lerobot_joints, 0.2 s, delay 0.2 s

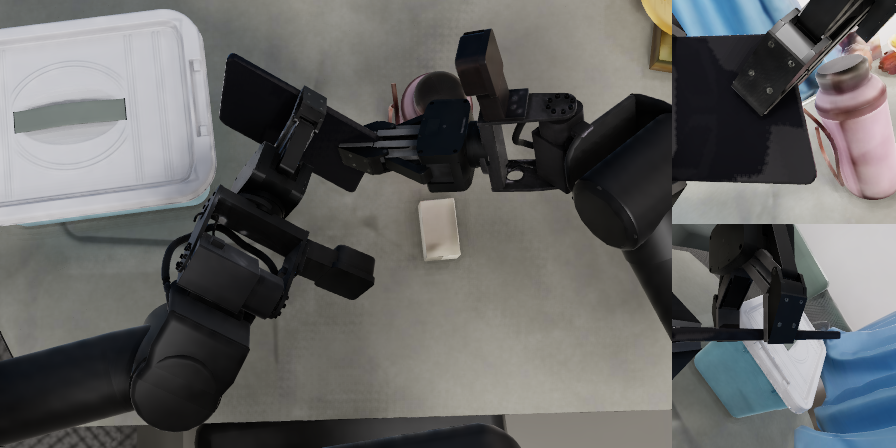R joints -12 -30 14 -119 -42 58 41, 398 -33 220, 17 92 -35, 83 -33 -44, 8. L joints -38 45 -81 -129 -79 46 -50, 436 28 226, 83 -33 -44, -24 50 -83, 93. Camera 158 17 1092, 18 -2 -98, -12 -99 0
{"right_j1.pos": -11.9, "right_j2.pos": -30.1, "right_j3.pos": 14.5, "right_j4.pos": -118.6, "right_j5.pos": -41.6, "right_j6.pos": 58.2, "right_j7.pos": 40.7, "right_grip.pos": 8, "left_j1.pos": -38.3, "left_j2.pos": 44.6, "left_j3.pos": -81.4, "left_j4.pos": -129.2, "left_j5.pos": -79.5, "left_j6.pos": 45.6, "left_j7.pos": -50.1, "left_grip.pos": 87}

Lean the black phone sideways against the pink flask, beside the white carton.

{"right_j1.pos": -11.5, "right_j2.pos": -30.2, "right_j3.pos": 14.5, "right_j4.pos": -119.0, "right_j5.pos": -41.4, "right_j6.pos": 57.7, "right_j7.pos": 40.5, "right_grip.pos": 0, "left_j1.pos": -38.3, "left_j2.pos": 44.6, "left_j3.pos": -81.4, "left_j4.pos": -129.2, "left_j5.pos": -79.5, "left_j6.pos": 45.6, "left_j7.pos": -50.1, "left_grip.pos": 100}
